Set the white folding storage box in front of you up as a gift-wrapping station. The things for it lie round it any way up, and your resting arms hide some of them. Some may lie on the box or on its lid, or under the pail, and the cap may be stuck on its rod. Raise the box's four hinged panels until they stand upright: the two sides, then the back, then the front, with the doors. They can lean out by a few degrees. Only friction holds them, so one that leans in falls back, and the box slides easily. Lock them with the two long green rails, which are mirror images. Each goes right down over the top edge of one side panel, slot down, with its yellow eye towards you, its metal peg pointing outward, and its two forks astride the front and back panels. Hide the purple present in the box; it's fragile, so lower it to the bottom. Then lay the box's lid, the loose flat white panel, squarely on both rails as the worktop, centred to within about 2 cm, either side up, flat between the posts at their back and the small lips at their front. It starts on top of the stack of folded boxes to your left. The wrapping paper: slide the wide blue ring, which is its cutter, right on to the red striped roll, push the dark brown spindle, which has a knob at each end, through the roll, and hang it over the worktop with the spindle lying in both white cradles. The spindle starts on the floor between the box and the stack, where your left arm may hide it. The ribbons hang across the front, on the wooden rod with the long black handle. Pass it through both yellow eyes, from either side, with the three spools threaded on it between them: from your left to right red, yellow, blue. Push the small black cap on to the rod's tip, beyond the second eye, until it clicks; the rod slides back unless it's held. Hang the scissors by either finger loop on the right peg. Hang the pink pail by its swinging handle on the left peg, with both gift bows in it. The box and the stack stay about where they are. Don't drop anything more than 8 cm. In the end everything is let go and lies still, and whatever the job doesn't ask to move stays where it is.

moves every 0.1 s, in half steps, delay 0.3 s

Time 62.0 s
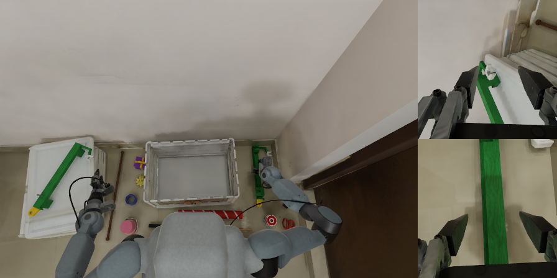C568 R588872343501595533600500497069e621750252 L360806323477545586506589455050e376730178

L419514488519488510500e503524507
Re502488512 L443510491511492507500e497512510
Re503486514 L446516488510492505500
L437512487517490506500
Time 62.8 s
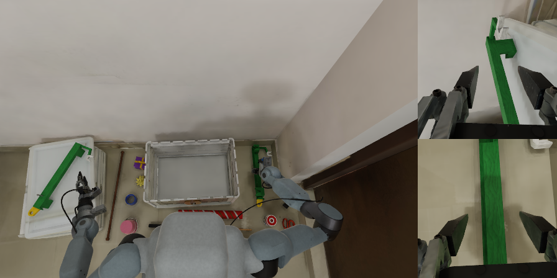C568 R588872343501595533600500498069e622747255 L337808321463521591501598478050e379741179

Re502490510 L435524482514490503500e506538521
Re502488512 L445520484512490504500e504530522
L469512490505494502500
L476510492505496502500
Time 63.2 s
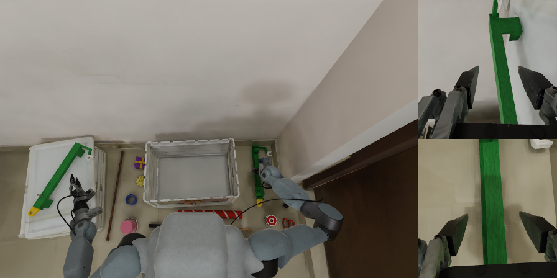C568 R588872343501595533600500498069e622747255 L326811318457510590500599489050e382749182

L474506493507496502500
L472512489505494502500
L478508491505496502500
L483508494
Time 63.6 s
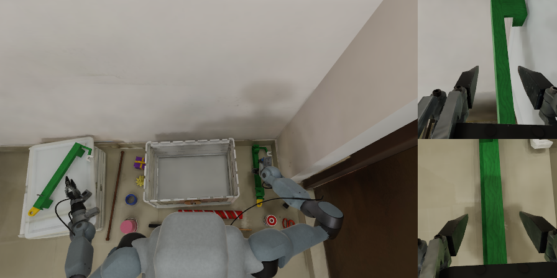C568 R588872343501595533600500498069e622745256 L320813317454504589498600494050e382753185

Re502490510 L483506494503498501500
Re501488513 L483504494503496501500
L483506496504496500500
L485506495
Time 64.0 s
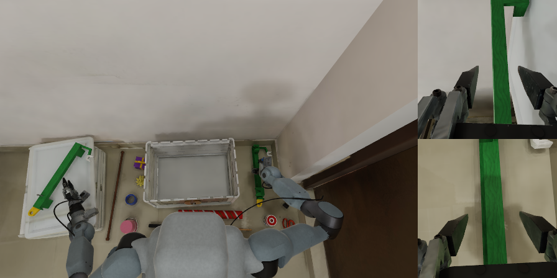C568 R588872343501595533600500498069e622745257 L315814316452500588497600498050e383756187

L492506495
L497502497
hold
hold
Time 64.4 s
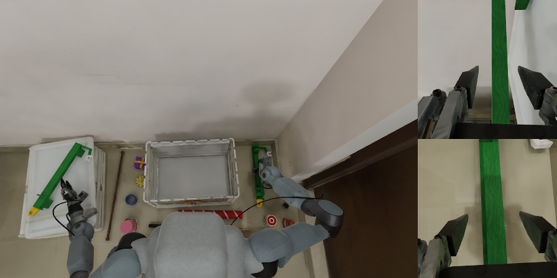C568 R588872343501595533600500498069e622744258 L312815315451498587497600500050e383758188

R499526509 L490502514
R498548518 L482502526
R501540513 L485500523
R505534509 L486502518
R506534511 L486506518
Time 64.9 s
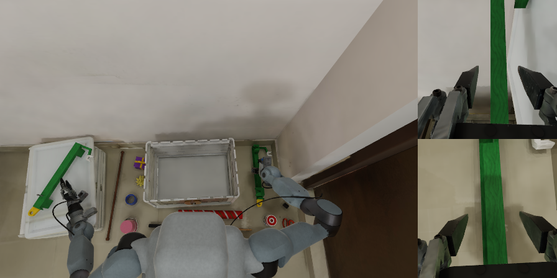C568 R587875345500594533600500498069e621745259 L311815317450498587497600500050e383759189

R499534509 L486502518
R503530507 L488502513
R504518505 L492504507
R502508499498500501460 L493504509499500498500
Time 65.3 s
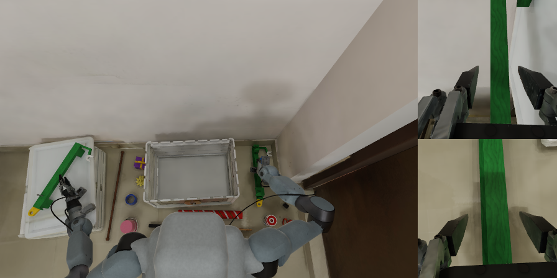C568 R587882347500594533600500498069e617750262 L308815321450498587497600501050e382760193

R499504498498500501460 L492502512
R499502498500500500460 L490500512
R497502499500500500460 L490502512
R498500501500500500465 L492504512
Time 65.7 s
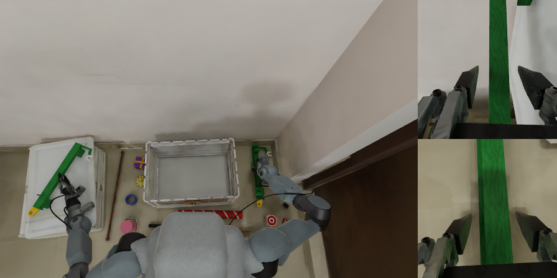C568 R588884348500595533600500498049e616752264 L307816323450498587497600501050e381761196

R498500501500500500464 L493502509
R497502499500500500464e501492508 L495502504499500498460
R499502498e501492508 L496502501499500498460
L498500501499500498460
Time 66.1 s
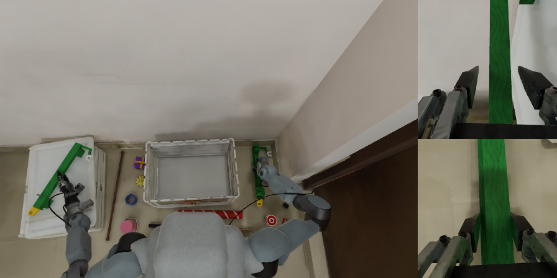C568 R588885348500595532600501498036e616752264 L305816326450498587497600501050e380762198

L498502501498500501477
L499502498498500501477
L499502498500500500477
hold
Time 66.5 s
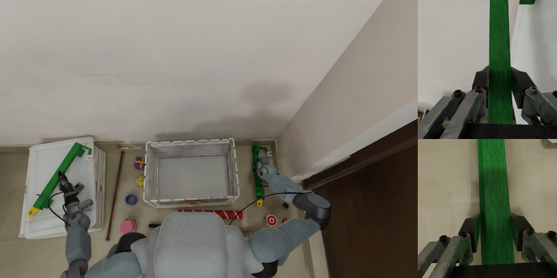C568 R588885348500595533600501497036e616751265 L305816326451499587498600501024e380761198

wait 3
R500478500 L500468496497500499490
R500456500 L502436489497502497490
R500448506 L510422477500508494490
R495452510 L517428466498510490490
R494456507 L517440455496510489490
R498472507 L514456475500508494490
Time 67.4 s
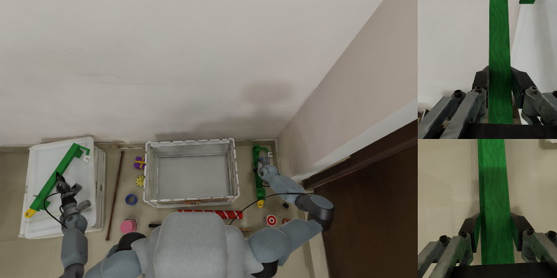C568 R588880347501595532600500498036e618748263 L305810323451502587501600498024e379756193

R499484509 L514464469499508492490
R498494507 L518466452496512484490
R500494506 L515458439494512485490
R502494506 L511468462497508493490
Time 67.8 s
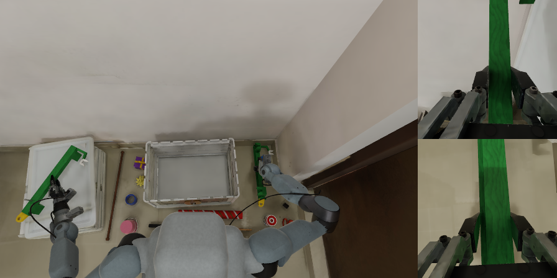C568 R588874347500595532600500498036e620745262 L308800316457507590508600496024e378744183

R502494506 L514468463496508491490
R502494506e502488510 L519464454496512484490
R502494506e501488513 L514456441494512485490e513424465
R503494507 L509470462496508491490e506446481
